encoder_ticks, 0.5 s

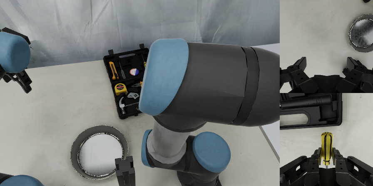R joints -202 -99 145 -127 -93 -20, 287 -265 89, -18 1 -98, -3 -100 -1, 22. L joints -205 -116 116 -88 -90 18, 328 272 336, -3 1 -100, -68 -73 1, 85. Camera -200 -3 883, 59 -15 -80, -23 -97 1
-254,921,3703,605,986,1817,22,-280,728,3368,1042,1023,2251,85

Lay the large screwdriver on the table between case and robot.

-299,1001,3823,404,980,1785,0,-280,728,3368,1042,1023,2251,85
